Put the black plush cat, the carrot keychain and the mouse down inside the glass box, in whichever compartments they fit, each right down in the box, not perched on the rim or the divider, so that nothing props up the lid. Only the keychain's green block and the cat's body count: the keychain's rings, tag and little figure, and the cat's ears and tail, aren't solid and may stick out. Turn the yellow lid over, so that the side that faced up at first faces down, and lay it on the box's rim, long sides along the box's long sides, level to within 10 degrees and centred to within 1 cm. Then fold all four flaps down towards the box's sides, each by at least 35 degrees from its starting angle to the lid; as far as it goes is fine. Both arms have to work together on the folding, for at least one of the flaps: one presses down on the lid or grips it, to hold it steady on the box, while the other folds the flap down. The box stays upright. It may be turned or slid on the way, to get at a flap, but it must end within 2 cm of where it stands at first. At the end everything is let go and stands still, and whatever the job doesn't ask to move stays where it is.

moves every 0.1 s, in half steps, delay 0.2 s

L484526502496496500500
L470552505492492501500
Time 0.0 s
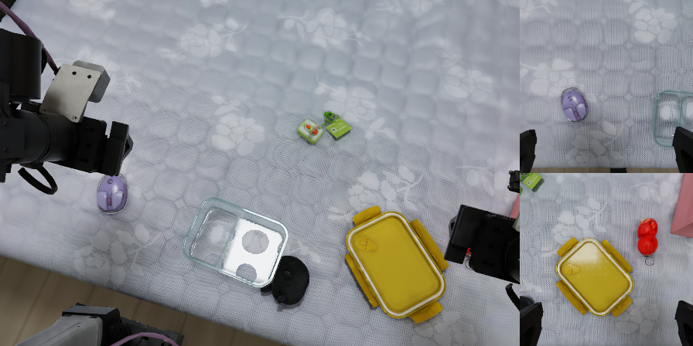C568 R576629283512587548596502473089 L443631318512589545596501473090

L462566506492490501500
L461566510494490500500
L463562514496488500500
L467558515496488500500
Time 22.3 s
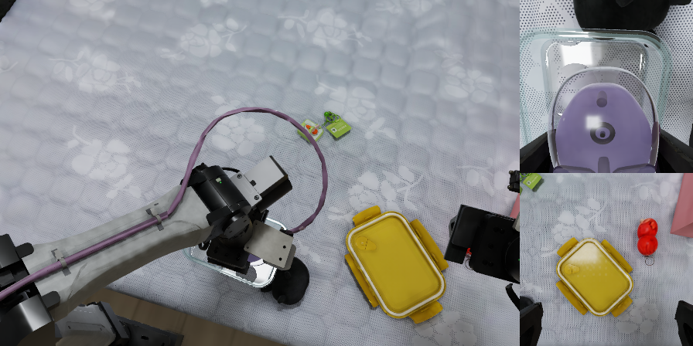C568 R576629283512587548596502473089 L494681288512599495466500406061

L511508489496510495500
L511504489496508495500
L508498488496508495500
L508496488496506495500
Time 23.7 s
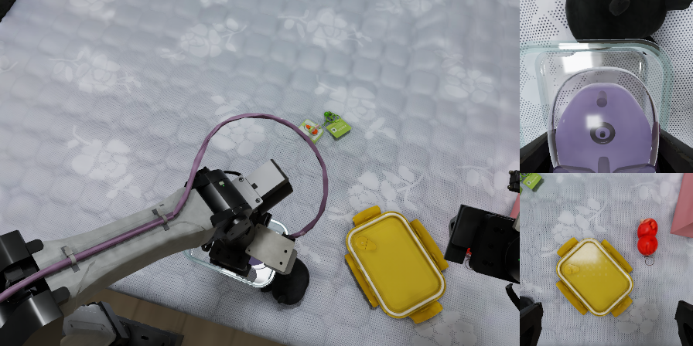C568 R576629283512587548596502473089 L496684287515599493462499408061

hold
L500512500
L502526499500502500500
L502542499
L503552501
L506550504
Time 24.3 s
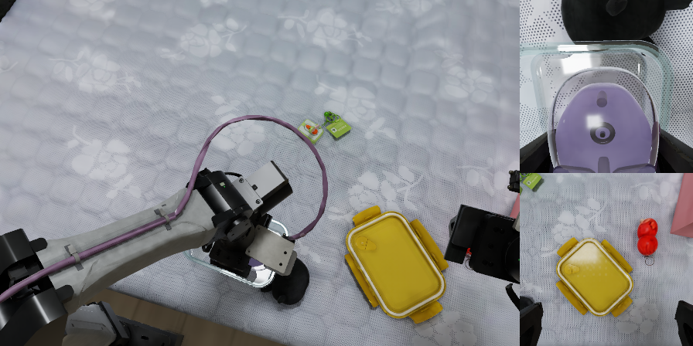C568 R576629283512587548596502473089 L496686287514599492461498408061

L509544507
L512534508505502496500
L512520508505502496500
L509516507
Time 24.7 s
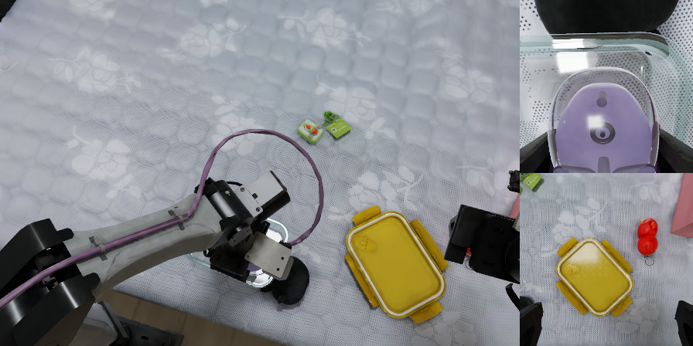C568 R576629283512587548596502473089 L495693286513599490461496408061

L507516506
L503520503
L501522502
L501520504
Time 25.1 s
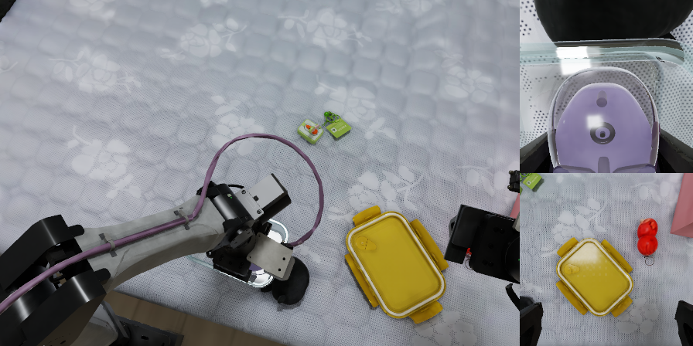C568 R576629283512587548596502473089 L496697287514599492460498408061

L501520504
L504514505
L501508504
L501504502
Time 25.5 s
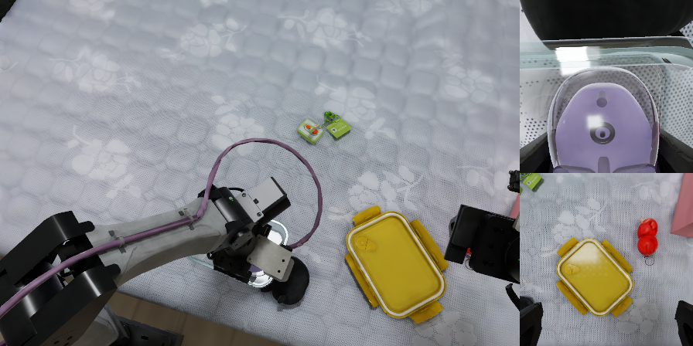C568 R576629283512587548596502473089 L496700287514599491460498408061

hold
hold
hold
hold
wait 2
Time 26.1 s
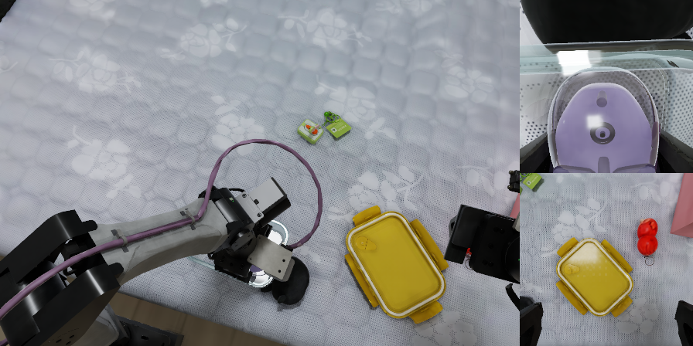C568 R576629283512587548596502473089 L496700287515599492460498408061

hold
L499500503500498500514
L498500501500498500507
hold
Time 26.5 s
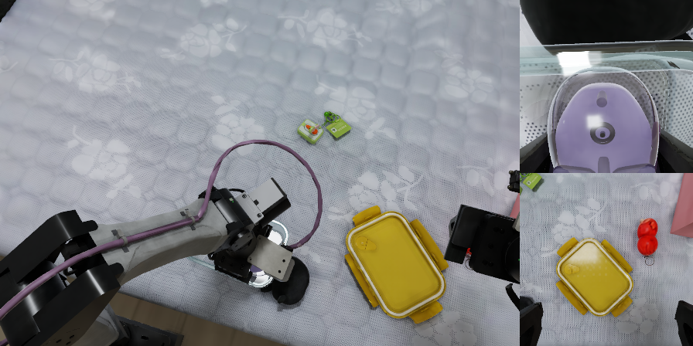C568 R576629283512587548596502473089 L496701287515599492460499409063

L493502498
L495500498
L495500498
L495500498
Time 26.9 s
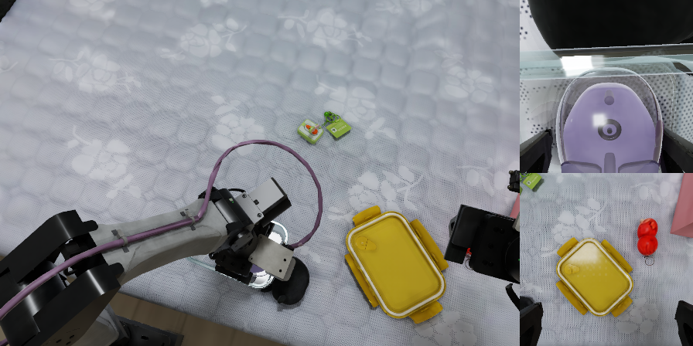C568 R576629283512587548596502473089 L497701287516598493460500409069

R478512498500490500500 L495470498
R456522495500480500500 L495440498
R438532494499472498500 L498410501
R451520495502476499500 L501416502
R458518497502474499500 L498412501
R461520500502472499500 L492414497
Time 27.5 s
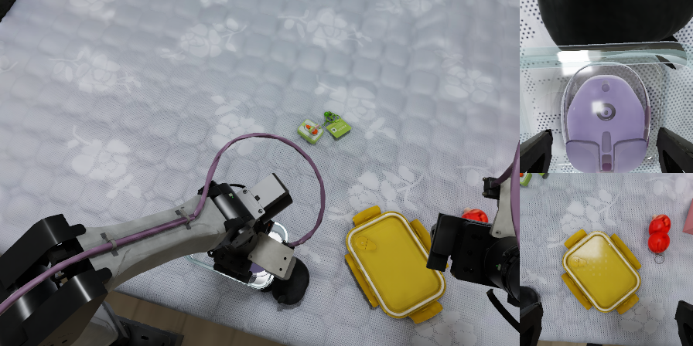C568 R570633282508588547598501481089 L497694287515599493460499409068

R451530499500466500500 L492400497
R459520498502474499500 L496416500
R461518500502472499500 L482418503502490499500
R461518500502470499500 L468418506503484501500
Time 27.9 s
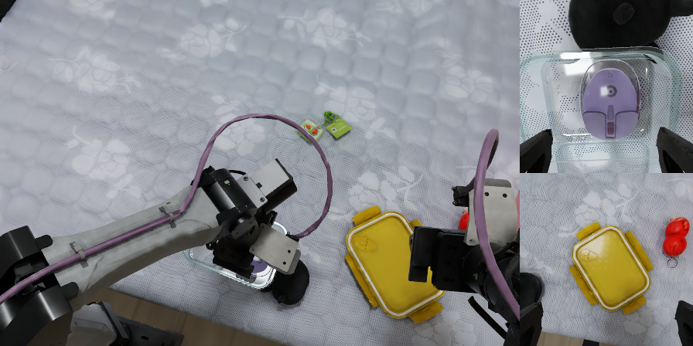C568 R564637281502588547600501494089 L498683288516599493460500409068

R454526498502464499500 L463404514504476500500
R452528497501462502500 L448408532507470497504
R454526496503462501500 L431424543508464499500
R454524496503462501500 L418442544507464502500
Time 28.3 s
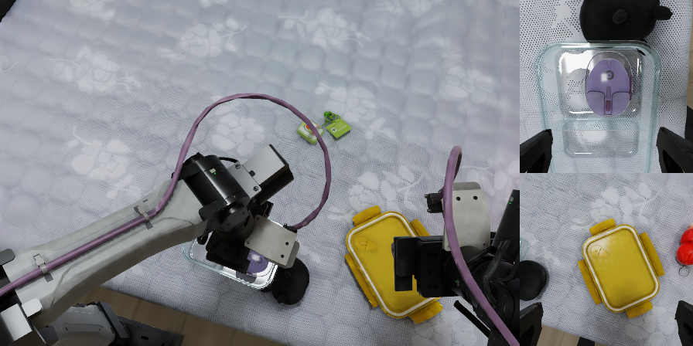C568 R559640281496589546600501507089 L496672289517598495465501406069

R452526497503458501500 L417456546509462501500
R451528495503456501500 L420462549512462498500
R456524495503460501500 L429468544512466498500
R456526495501460502500 L426478543511464500507
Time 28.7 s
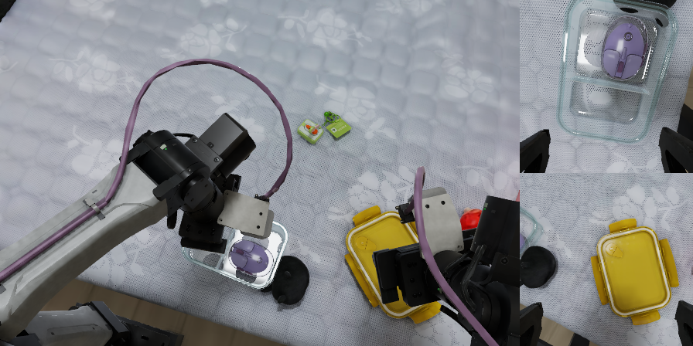C568 R553644280489589545597501523089 L486666295517599499480502402072

R451526495501458502500 L424490542509462501507
R457526495501462502500 L431494537509466501500
R457530493501460502500 L429492539511466500500
R457530493501458502500 L430490548514464497500
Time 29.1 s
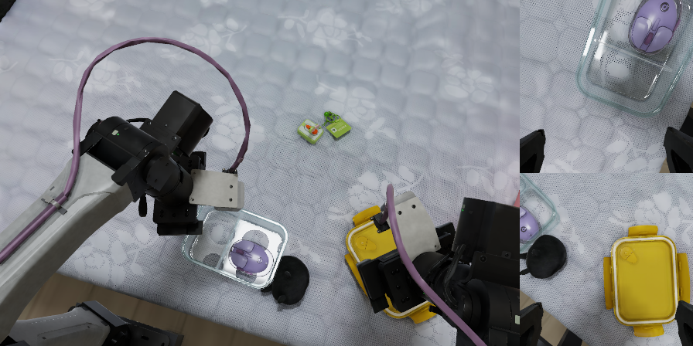C568 R547649279480589541590500543089 L473663303517598507502507400078

R457528495499462503500 L436490546514466497500
R457530493499460503500 L433492549516466498500
R457534493499460503500 L432492551516466498500
R459536492497462503500 L432492551516466498500
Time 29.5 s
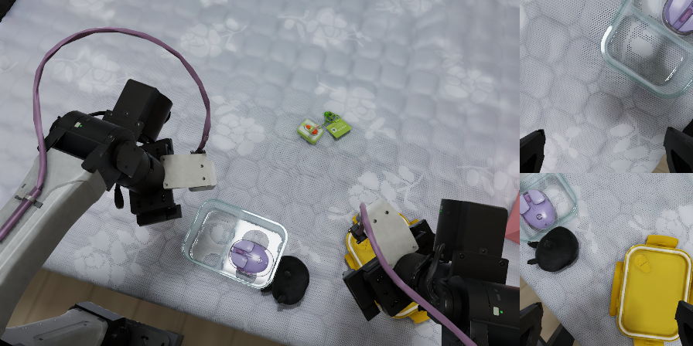C568 R541652279474589537581500558089 L463663309516598512519509402078

R459534492497462503500 L431490554516468498500
R460534491497462503500 L429492555515468499500
R458536490497462503500 L422494559515468499500
R457538488495462504500 L421492562513470500500
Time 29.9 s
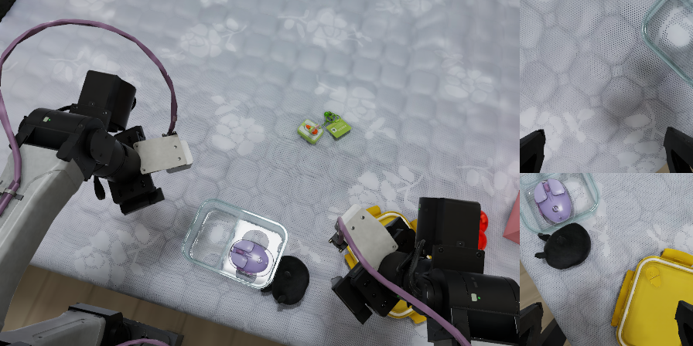C568 R536657278469590531570499571089 L452664316514597519536513408078

R458540490495462504500 L424488565513476500500
R460540490495462504500 L425478569515478499500
R468530489498470505500 L447472557515486501500
R463538486498464505500 L472474538515494499500
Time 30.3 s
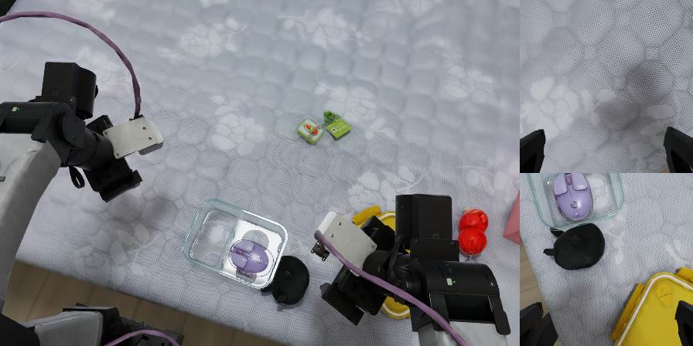C568 R531662278464590524556500583089 L440665323510597523552514416078

R454550485495458504500 L491478522511500500500
R449566485493452505500 L496480519510502498500
R454570485493456505500 L498480518510502498500
R463560488498462505500 L498480518510500498500
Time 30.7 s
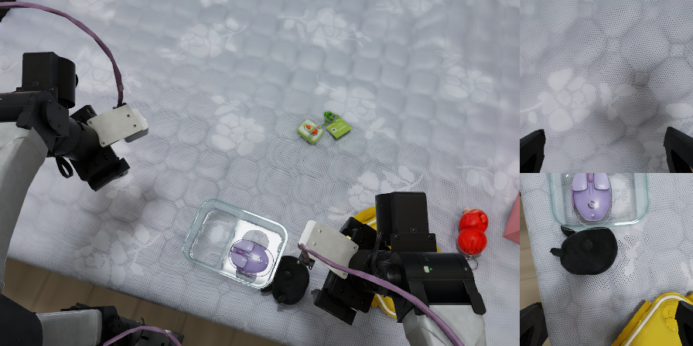C568 R527666277462590519544500590089 L435665327509596525556516419078

R473538491500472504500 L498480518510500498500
R478532491500480504500 L498480518510500498500
R481530490498486505500 L498480518510500498500
R482534486494488507500 L497482516508500499500
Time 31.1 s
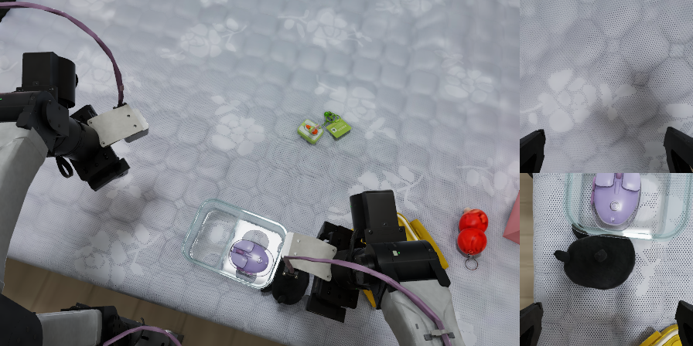C568 R522676277459591510525501597089 L435665327509596525555516418078

R485532484493488505500 L497480516508500499500
R485528484493490505500 L497482516508500499500
R485526484493490505500 L497484514508500499500
R485526482493492505500 L496486512506500500500
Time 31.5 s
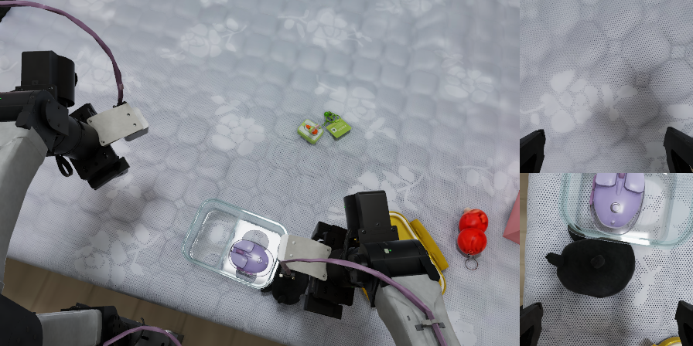C568 R521680278459591509521500598089 L435664327509596526555517418078

R487528482493492505500 L496486512506498500500
R487522482491492505500 L496486512506498500500
R489516483491494505500 L496486512506498500500
R489512483491494505500 L496486512506498500500
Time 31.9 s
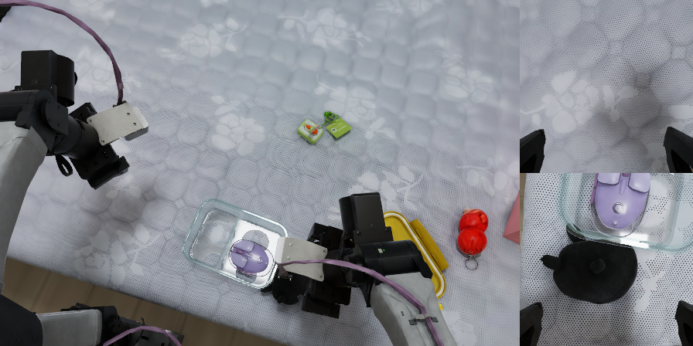C568 R520683278459591509518499598089 L435664327510596527555517418078

R491508482493496505500 L496486512506498500500
R490508480491496505500 L497490510
R490508478491496505500 L498494505
R490508478491496505500 L499496503
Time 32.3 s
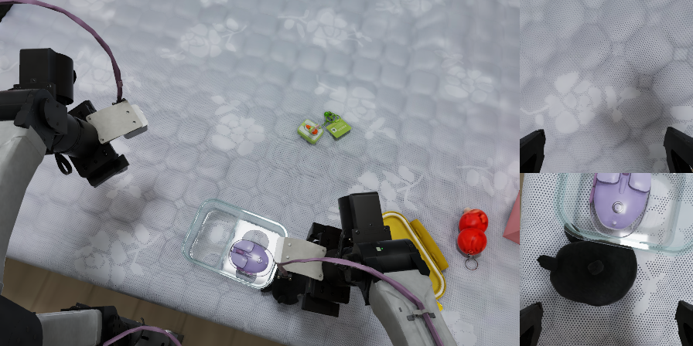C568 R520684278459591509518499598089 L435663328509595528555519418078

R492508478491496505500
R492508478491496505500
R492508478491496505500
R492508478491496505500
R492508478491496505500
R492506479491498504500
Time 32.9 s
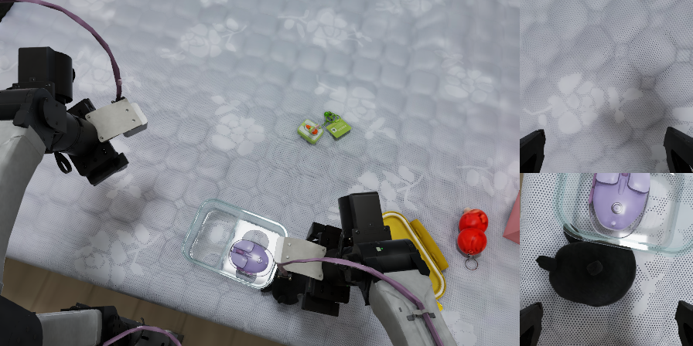C568 R520684279459591509517498598089 L435663329509595529555519419078

R494504485493498503500
R496502489494500502500
R498502490
R499504492
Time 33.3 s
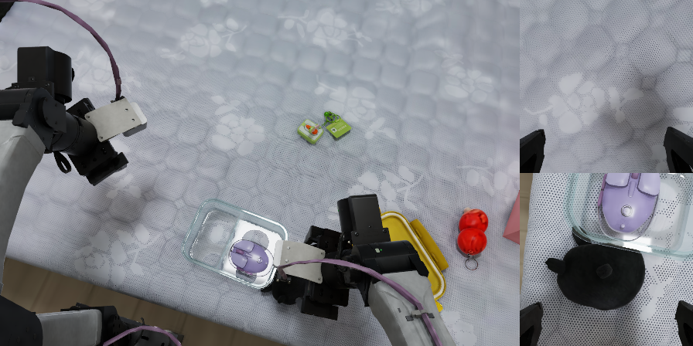C568 R519684277457590507516501599089 L435662329509595529555519419078

R499504492
R500502494
R500502494
R500502494
R500502494
R500502494
R500502494
R500502496
R500502496
hold
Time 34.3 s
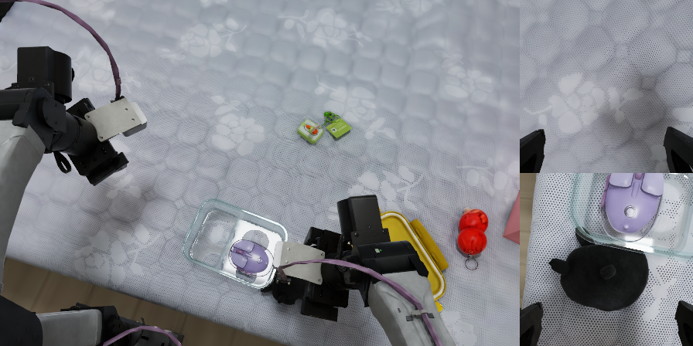C568 R519684276456590506516502599089 L435662329509595529555519419078

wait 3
R494520500499498498500
R488538502
R484550504
R486548514
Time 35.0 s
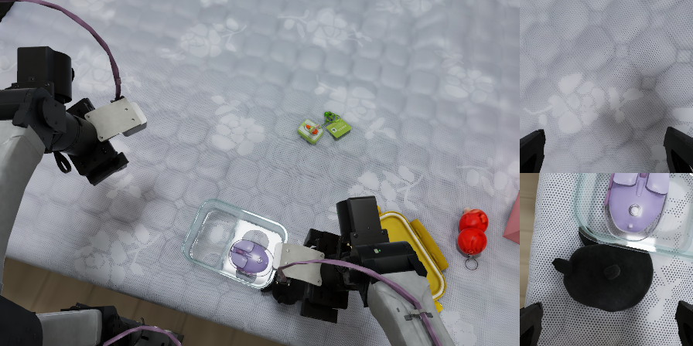C568 R519686275456590503515504599089 L435662329509595529555519419078

R487540522508502499500
R488536526509502501500
R488536524509502501500
R489538521508502499500
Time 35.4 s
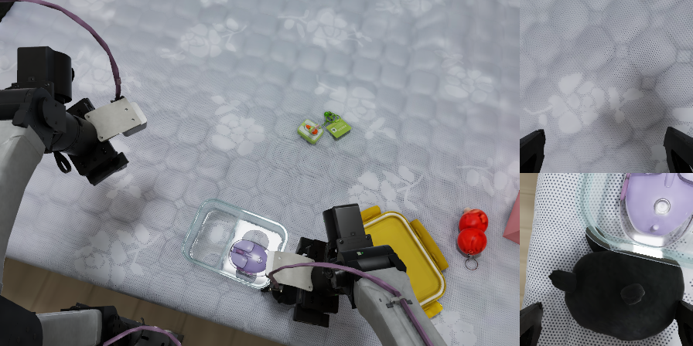C568 R516693273457590500513507599089 L435662329509595529555519419078

R491524521508502499500
R496512517508504499500
R500502517508504499495
R500498517506504500495
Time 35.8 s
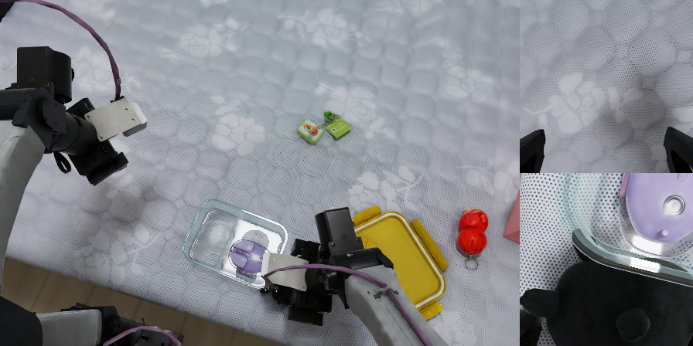C568 R514700274456590500513506599089 L435662329509595529555519419078

R501496515506502498492
R501496515506502498492
R501498515506502498492
R500498513506502498492
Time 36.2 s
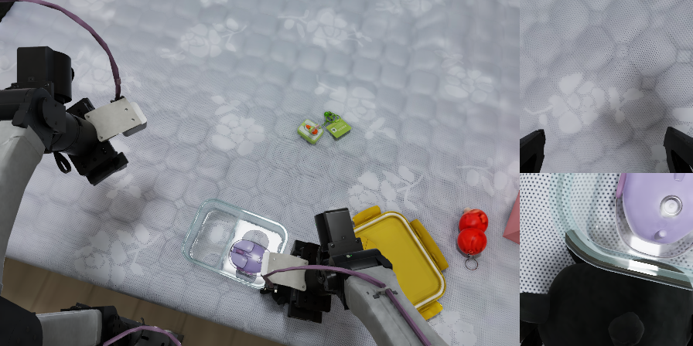C568 R514700274456590501514505599083 L435662329509595529555519419078

R500498513506502498492
R500498513506502498492
R502498512506502498492
R502498512504502499495
